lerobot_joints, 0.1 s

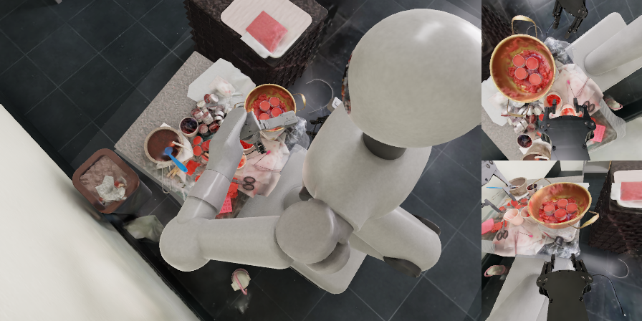R joints -63 25 -13 -102 15 -18 -4, 129 -199 67, 76 23 -61, 20 -97 -11, 42. L joints -57 26 96 -102 1 37 -55, 252 -20 138, -12 -27 -96, -83 55 -5, 44. Camera 110 317 1243, 14 -21 -97, -83 -56 1
{"right_j1.pos": -62.8, "right_j2.pos": 24.7, "right_j3.pos": -13.1, "right_j4.pos": -102.3, "right_j5.pos": 15.3, "right_j6.pos": -17.6, "right_j7.pos": -4.2, "right_grip.pos": 60, "left_j1.pos": -56.7, "left_j2.pos": 26.1, "left_j3.pos": 96.1, "left_j4.pos": -101.6, "left_j5.pos": 0.6, "left_j6.pos": 36.7, "left_j7.pos": -55.3, "left_grip.pos": 63}

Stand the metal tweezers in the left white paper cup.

{"right_j1.pos": -64.2, "right_j2.pos": 24.3, "right_j3.pos": -14.0, "right_j4.pos": -103.7, "right_j5.pos": 7.3, "right_j6.pos": -16.1, "right_j7.pos": -9.4, "right_grip.pos": 60, "left_j1.pos": -59.5, "left_j2.pos": 27.8, "left_j3.pos": 103.5, "left_j4.pos": -104.4, "left_j5.pos": 8.9, "left_j6.pos": 28.2, "left_j7.pos": -58.8, "left_grip.pos": 62}
